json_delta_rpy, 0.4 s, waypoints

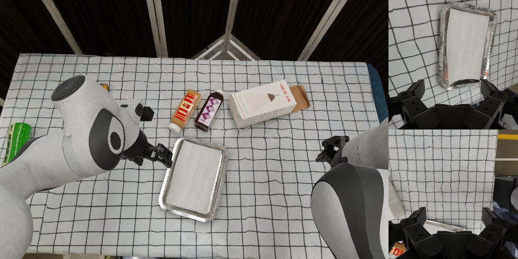R 334 -298 309, 0 -1 -100, -100 -1 0, 85. L 401 88 166, -18 -36 -92, -14 -91 38, 85. Camera 225 -17 872, 36 0 -93, 2 -100 1

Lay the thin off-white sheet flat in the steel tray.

{"right": {"position": {"x": 0.0, "y": 0.1, "z": 0.0}}, "left": {"position": {"x": -1.5, "y": -0.7, "z": -0.9}, "rotation": {"roll": 0.0, "pitch": -0.1, "yaw": 0.0}}}
